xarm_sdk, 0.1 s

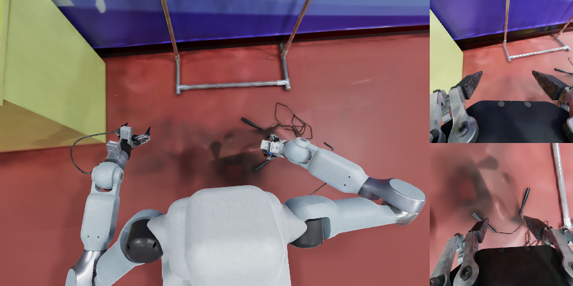R 302 -251 192, 25 22 -94, 95 -24 20, 77. L 415 330 363, 77 -22 -60, -26 -97 2, 101. Camera 105 20 1434, 18 -2 -98, -8 -100 0
right.set_servo_cartesian([302.1, -250.8, 191.8, 168.0, -15.8, 79.4])
right.set_gripper_position(642)
left.set_servo_cartesian([415.2, 330.3, 363.3, 178.3, -53.3, -13.5])
left.set_gripper_position(850)

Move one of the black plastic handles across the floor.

right.set_servo_cartesian([288.0, -256.0, 169.1, 170.9, -14.0, 86.7])
right.set_gripper_position(600)
